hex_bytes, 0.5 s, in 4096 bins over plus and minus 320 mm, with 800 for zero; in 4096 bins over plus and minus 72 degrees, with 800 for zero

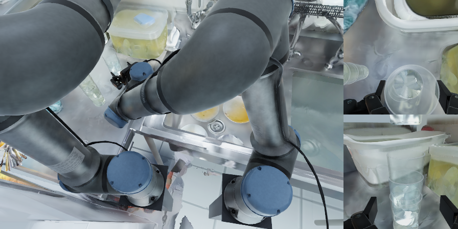R -284 629 614, -64 14 75, 76 0 65, 82. L -346 450 688, -32 94 11, 32 -1 95, 68. Camera 764, -6 86 50, 100 7 0

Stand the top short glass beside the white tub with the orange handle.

7FF8037FD8008008000F18E47D78C080084D776AF8
